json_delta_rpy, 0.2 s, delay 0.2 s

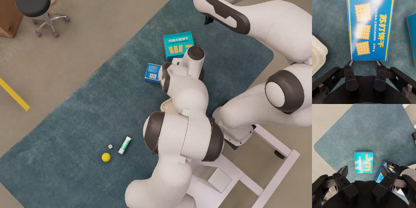R 408 -438 316, 0 0 -100, -81 58 0, 85. L 293 -243 52, 0 1 -100, 54 -84 -1, 50. Camera 119 156 1233, 16 -16 -97, -71 -71 0

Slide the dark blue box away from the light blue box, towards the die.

{"left": {"position": {"x": 24.3, "y": 16.0, "z": 0.4}}}
